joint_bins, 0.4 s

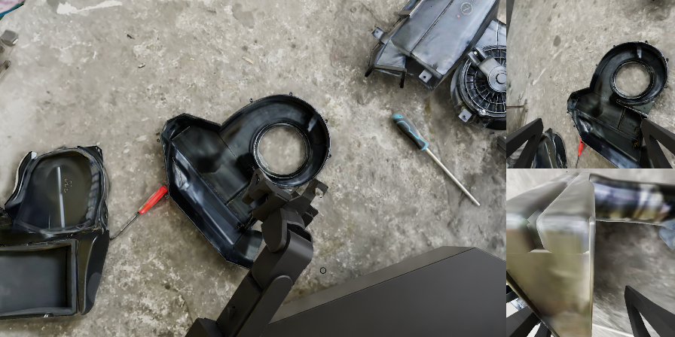R joints -7 38 -40 -28 -80 -19 55, 250 -650 84, 57 10 -81, -80 29 -52, 64. L joints 27 -31 -50 109 8 -2 -66, 450 118 335, 72 -14 -68, -62 -56 -54, 99. Camera 373 196 1465, 11 -4 -99, -34 -94 0

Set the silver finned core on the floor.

151 123 121 79 122 97 136 165 128 128 128 128 128 128 128 255
